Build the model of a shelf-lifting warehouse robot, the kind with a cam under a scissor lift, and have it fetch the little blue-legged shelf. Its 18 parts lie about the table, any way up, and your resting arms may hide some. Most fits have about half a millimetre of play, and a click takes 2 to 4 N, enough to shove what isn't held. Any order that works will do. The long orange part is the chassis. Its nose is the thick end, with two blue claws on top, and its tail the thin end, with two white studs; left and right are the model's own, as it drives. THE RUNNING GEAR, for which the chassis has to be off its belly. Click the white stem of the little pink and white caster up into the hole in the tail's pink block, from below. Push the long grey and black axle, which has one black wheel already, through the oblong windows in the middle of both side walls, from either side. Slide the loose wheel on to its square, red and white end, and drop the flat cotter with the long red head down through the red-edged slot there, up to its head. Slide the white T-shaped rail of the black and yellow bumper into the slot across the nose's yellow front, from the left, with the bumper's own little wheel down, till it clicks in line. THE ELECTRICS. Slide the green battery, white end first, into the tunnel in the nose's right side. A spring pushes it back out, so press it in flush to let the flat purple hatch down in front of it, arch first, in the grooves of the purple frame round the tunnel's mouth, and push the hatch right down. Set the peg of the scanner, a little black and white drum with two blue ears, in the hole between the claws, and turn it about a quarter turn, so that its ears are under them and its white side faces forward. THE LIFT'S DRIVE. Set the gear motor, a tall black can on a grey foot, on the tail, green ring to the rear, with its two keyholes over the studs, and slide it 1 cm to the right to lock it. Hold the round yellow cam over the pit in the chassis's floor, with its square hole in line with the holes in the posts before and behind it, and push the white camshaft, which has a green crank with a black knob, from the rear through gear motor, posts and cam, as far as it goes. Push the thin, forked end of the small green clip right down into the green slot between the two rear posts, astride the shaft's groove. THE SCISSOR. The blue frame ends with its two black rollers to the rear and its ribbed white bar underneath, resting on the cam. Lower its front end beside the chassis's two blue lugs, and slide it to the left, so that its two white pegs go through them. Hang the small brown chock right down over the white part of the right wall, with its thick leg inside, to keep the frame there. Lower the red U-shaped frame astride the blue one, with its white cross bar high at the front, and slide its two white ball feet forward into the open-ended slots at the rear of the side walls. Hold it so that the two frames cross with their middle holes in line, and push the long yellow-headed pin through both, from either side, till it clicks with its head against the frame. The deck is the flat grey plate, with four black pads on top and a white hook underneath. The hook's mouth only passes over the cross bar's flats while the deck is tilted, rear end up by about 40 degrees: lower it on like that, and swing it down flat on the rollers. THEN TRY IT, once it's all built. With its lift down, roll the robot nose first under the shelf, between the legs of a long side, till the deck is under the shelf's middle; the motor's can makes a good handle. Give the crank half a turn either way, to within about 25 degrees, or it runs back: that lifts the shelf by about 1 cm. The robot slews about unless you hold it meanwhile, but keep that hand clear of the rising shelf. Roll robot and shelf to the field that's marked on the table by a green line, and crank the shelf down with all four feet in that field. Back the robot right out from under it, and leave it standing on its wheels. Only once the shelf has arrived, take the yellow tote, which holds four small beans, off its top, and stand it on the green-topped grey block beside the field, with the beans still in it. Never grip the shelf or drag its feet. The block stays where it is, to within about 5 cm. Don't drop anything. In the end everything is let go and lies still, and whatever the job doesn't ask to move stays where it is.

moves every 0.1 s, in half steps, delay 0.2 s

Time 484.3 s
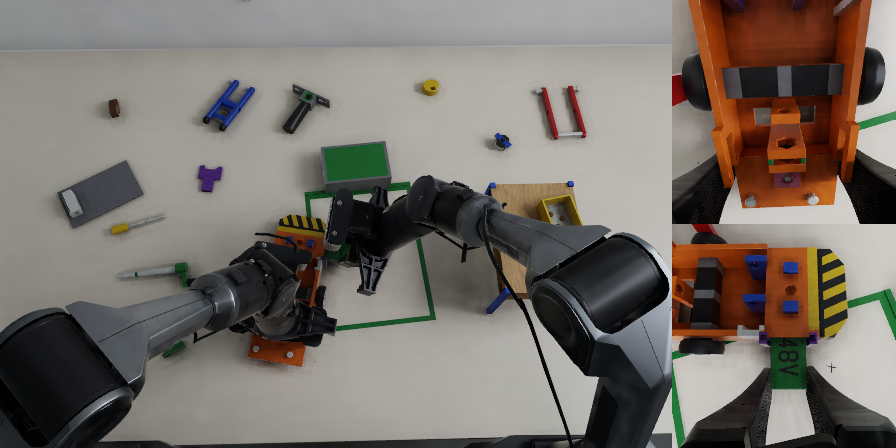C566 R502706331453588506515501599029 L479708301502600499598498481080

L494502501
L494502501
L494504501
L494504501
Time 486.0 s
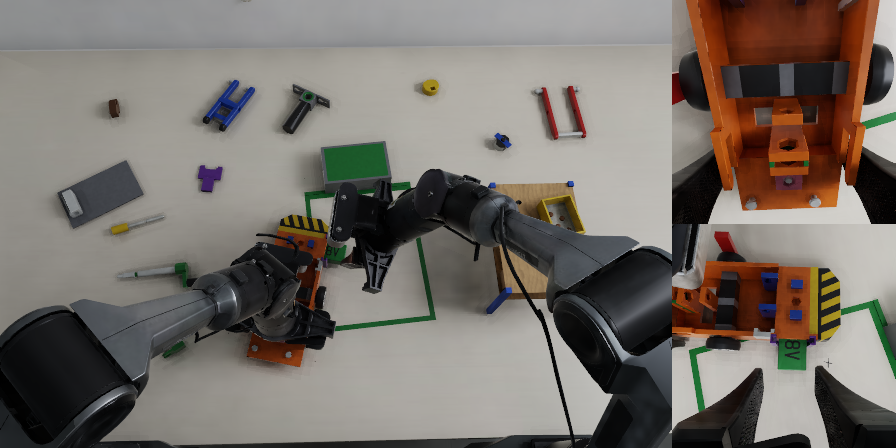C566 R504698330452587506513501599043 L478709301500600498598499479094

R514486508 L502434504
R510488506 L504426505
R505492503 L506432509502496497500
R502496501 L499436513511494490500
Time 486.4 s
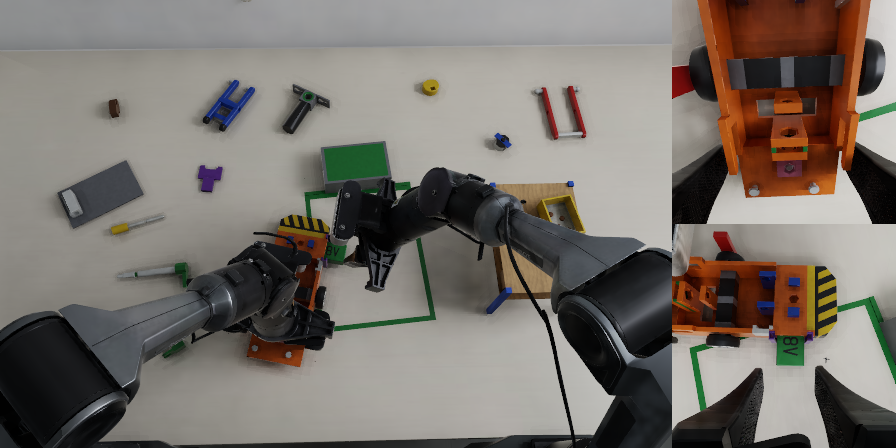C566 R505697330452587506514501599043 L478706300500600498598499479095

L493434519518496483500
L484436523527496475494
L475444525534496472493
L476452532541496469486
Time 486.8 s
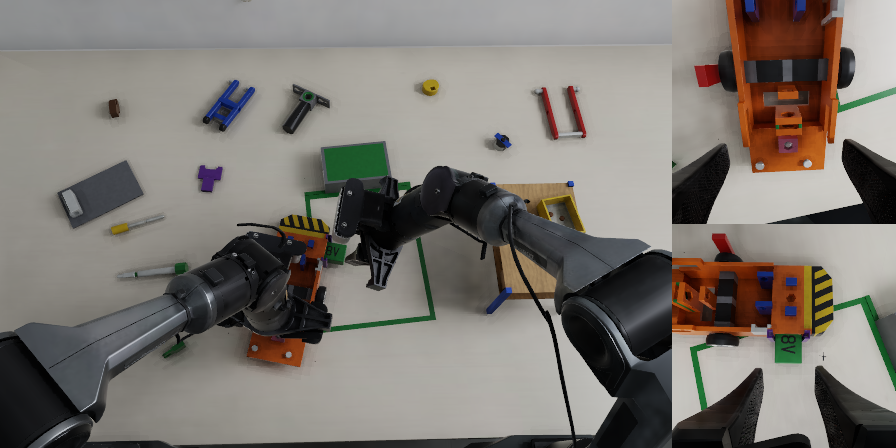C566 R505696330452587507515501599043 L477698301504600501598496480094

L479456538543496468489
L483464558547494470488
L489472575548492471493
L489478590549490474488
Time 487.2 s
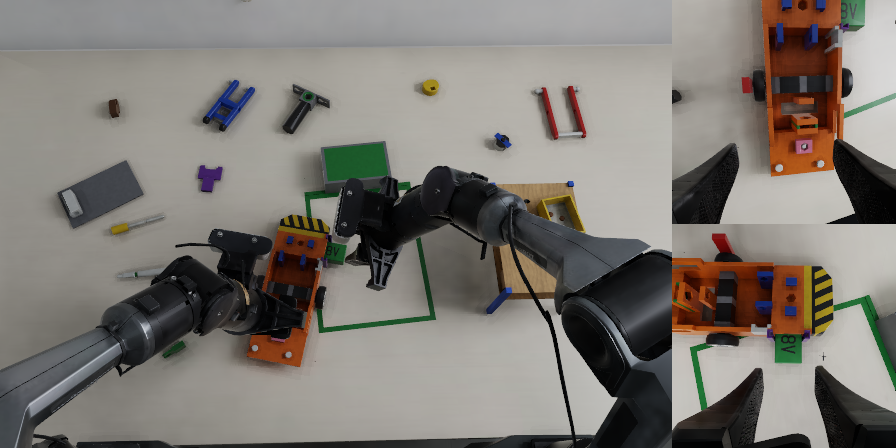C566 R505696330452587507515501599043 L471693304517597519597487479078

L487478598550490477491
L490478576538492484495
L481478576538492488491
L473480578540490489491
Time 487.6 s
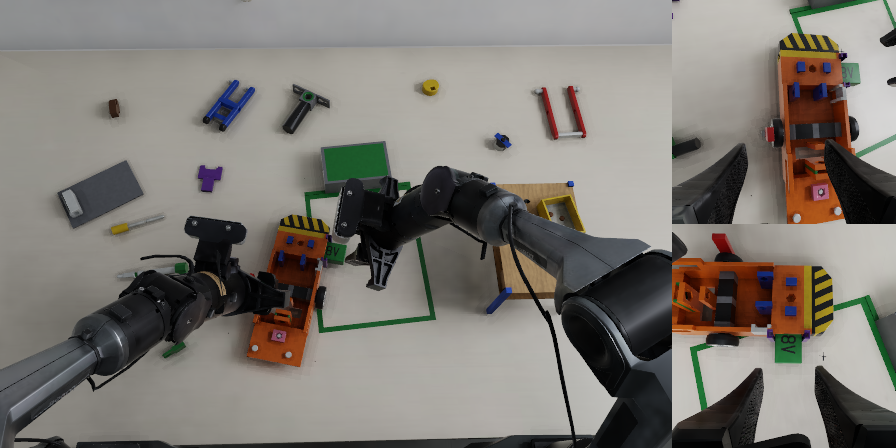C566 R505696330452587507515501599043 L468692316527587542596481478065

L477482563534492491495
L469476565537490493491
L460472569541490495492
L468474555533492497500
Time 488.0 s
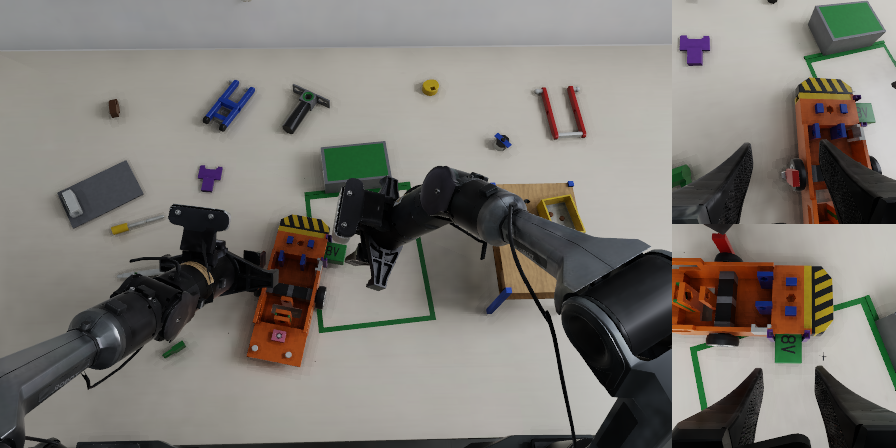C566 R505696330452587507515501599043 L465692326528577557596481479054

L463472557534490498500
L454474563538486500500
L456476555533488499500
L460490560528488503500
